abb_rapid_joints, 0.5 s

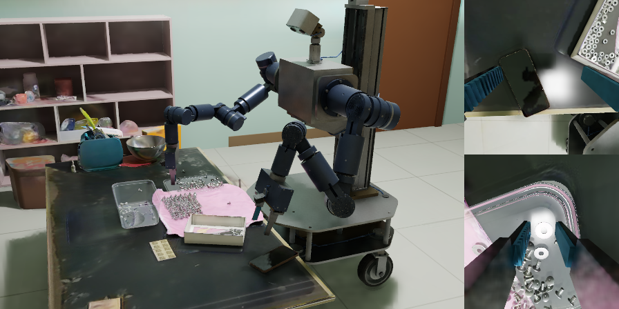R joints 155 -107 60 33 20 -97 -129, 522 -252 12, 0 1 -100, -34 -94 -1, 29. L joints -107 -77 115 -135 -17 127 -36, 395 419 112, 30 -4 -95, -2 -100 3, 91. Camera 958 1674 848, -33 -88 -34, -94 35 0
T_ROB_R: MoveAbsJ [155.3,-107.1,60.3,33.3,20.2,-97.1,-129.4], vmax, fine, tool0;
T_ROB_R: g_MoveTo 28.9;
T_ROB_L: MoveAbsJ [-107.1,-76.9,115.1,-135.0,-17.0,127.2,-36.0], vmax, fine, tool0;
T_ROB_L: g_MoveTo 91.4;

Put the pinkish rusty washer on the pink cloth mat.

T_ROB_R: MoveAbsJ [155.4,-107.1,60.2,32.6,20.3,-96.6,-129.5], vmax, fine, tool0;
T_ROB_R: g_MoveTo 10.4;
